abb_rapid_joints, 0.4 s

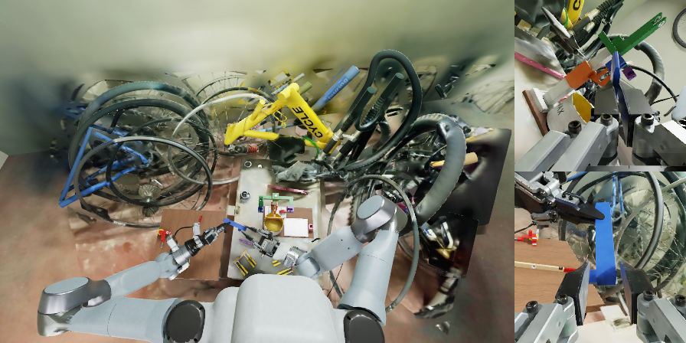R joints -155 -66 57 123 31 25 66, 317 109 170, 48 87 -7, 83 -43 37, 28. L joints 160 1 -66 -112 -116 -26 56, 336 181 194, 59 -81 7, -51 -31 80, 5. Camera 79 34 1187, 46 3 -89, 5 -100 -1
T_ROB_R: MoveAbsJ [-155.2,-65.6,57.3,123.1,31.2,24.5,65.6], vmax, fine, tool0;
T_ROB_R: g_MoveTo 28.1;
T_ROB_L: MoveAbsJ [160.2,1.5,-65.7,-112.1,-115.7,-26.2,55.9], vmax, fine, tool0;
T_ROB_L: g_MoveTo 4.6;

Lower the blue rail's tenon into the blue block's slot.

T_ROB_R: MoveAbsJ [-155.1,-68.2,58.0,121.7,33.4,24.9,66.1], vmax, fine, tool0;
T_ROB_R: g_MoveTo 29.5;
T_ROB_L: g_MoveTo 0.0;
